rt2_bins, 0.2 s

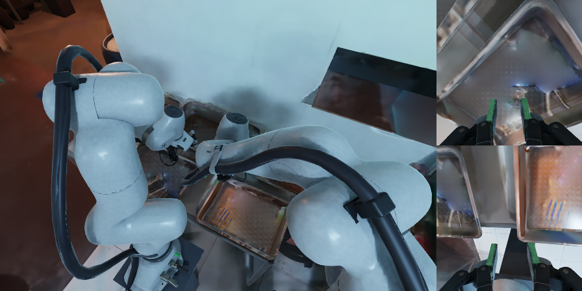R 315 212 224, -17 18 -97, -4 -98 -18, 43. L 366 468 138, -2 21 -98, -66 -74 -15, 35. Camera -90 -27 1066, 53 28 -80, 46 -89 0

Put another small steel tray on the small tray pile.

0 130 142 119 128 130 129 132 129 144 128 126 131 137 157
